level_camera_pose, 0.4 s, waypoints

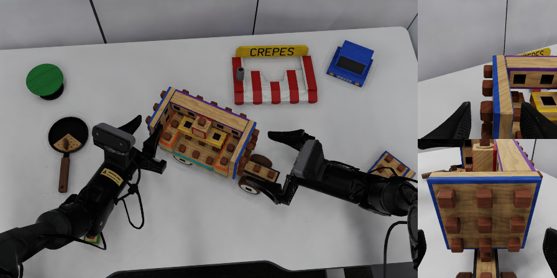R 108 808 314, -87 25 41, 43 1 90, 99. L -119 776 367, 40 26 88, 91 -1 -42, 40. Camera 940, 0 92 40, 100 0 0
R527702328413525541543501590099 L470694342540526588591499458040

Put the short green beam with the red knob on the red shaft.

L470685325534530589592472474041
